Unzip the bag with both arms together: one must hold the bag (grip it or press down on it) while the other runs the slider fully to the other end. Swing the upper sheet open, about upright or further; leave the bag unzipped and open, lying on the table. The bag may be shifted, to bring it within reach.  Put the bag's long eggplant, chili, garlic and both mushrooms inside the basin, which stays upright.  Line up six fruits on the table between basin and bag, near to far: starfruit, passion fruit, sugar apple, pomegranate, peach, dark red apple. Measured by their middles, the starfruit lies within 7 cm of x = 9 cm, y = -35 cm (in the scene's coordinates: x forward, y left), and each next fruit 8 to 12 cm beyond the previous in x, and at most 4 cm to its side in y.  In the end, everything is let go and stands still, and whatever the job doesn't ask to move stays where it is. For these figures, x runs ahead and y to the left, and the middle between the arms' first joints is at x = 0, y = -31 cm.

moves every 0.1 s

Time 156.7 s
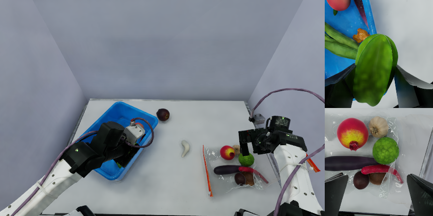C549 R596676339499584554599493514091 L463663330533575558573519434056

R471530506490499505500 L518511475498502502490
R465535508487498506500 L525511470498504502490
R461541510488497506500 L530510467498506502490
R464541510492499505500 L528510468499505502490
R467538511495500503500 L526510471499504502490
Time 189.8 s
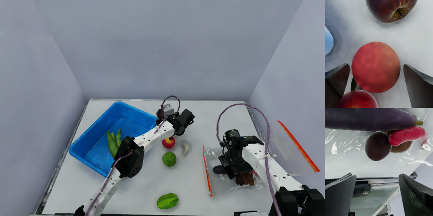C549 R585696317525597507591474533066 L504704389468564570590496544087

L503483501503499497500
L499497501
L497509500
L497513499497500502500
L498512500
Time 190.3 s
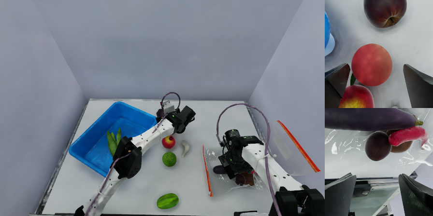C549 R585696317525597507591474533066 L505698390469562572589492545087

L499512500
L500511500
L501511500
L501511500
L501510499
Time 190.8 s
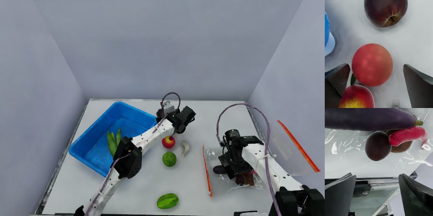C549 R585696317525597507591474533066 L505699390469563571589493545087

L501509499
L501505499
hold
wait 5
L499507499
L496516498499501498500
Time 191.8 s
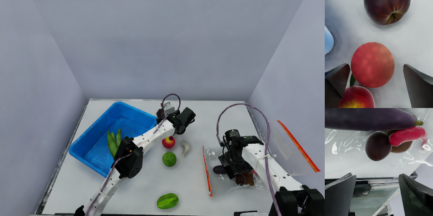C549 R585696317525597507591474533066 L505703389468563571589494545087

L495522501
L494520504
L498499510503500496500
L497495509503499497500
L496493506
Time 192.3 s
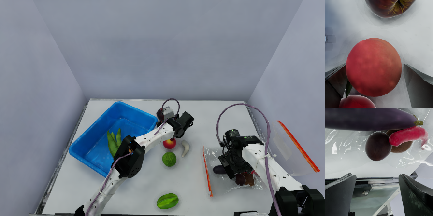C549 R585696317525597507591474533066 L505710389469565570590495544087

L495494505
L495494504501500499460
L495494504501500499460
L495494503501500500460
L495494502500500500460
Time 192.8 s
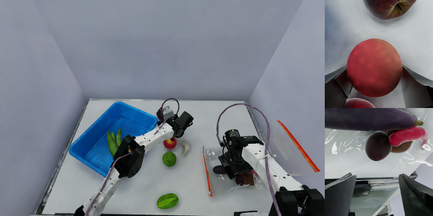C549 R585696317525597507591474533066 L504710390470565570589493544072

L495489503500500500460
L497484504500500500460
L498485509
L500486514
L503493514
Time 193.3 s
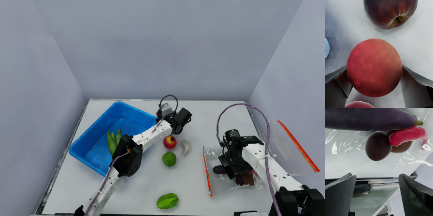C549 R585696317525597507591474533066 L503705393471564571589491545072

L502509509
L500524501497500503490
L502527498496501503490
L503524498497501503490
L503520498497501503490
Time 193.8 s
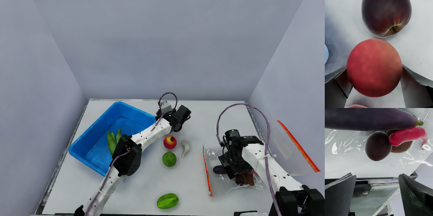C549 R585696317525597507591474533066 L503704395471564571589491545072

L503519499497501503516
L503519499497500502516
L503517499498500502516
L501509497
L502492493
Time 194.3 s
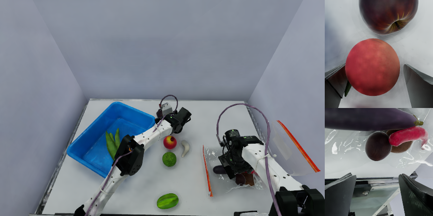C549 R585696317525597507591474533066 L503710395469565570589494545087

L504479490
L505471486
L506461486
L512447479500506498500
L517434472498512498500
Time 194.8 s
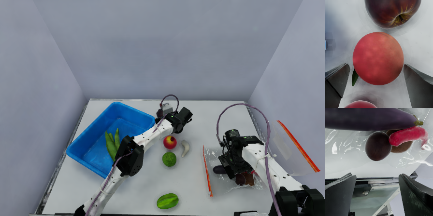C549 R585696317525597507591474533066 L503706391468567567590499543087

L521434464495517498500
L524436460493521497500
L520450467494518497500
L520466464492520499500
L520479462490522501500
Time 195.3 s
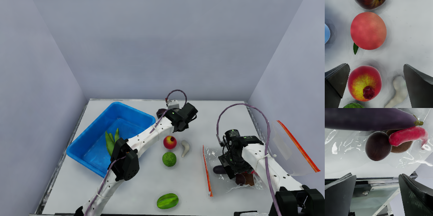C549 R585696317525597507591474533066 L510691381483572567597500525087

L524488455488524502500
L529488451488526501500
L525485460491521499500
L524486461491522498500
L523487462491522498500
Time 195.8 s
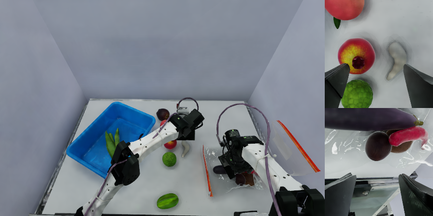C549 R585696317525597507591474533066 L519694367496581558600505499087

L524492460489525499500
L523494463489525498500
L519492469492521498500
L514496475494517498462
L509499481496512498462
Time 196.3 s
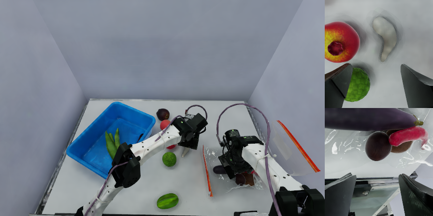C549 R585696317525597507591474533066 L524698357506588547597506476065

L509499485497510497472
L511495488499509495500
L513490491500508494500
L513489491501507494500
L513487492501506494500
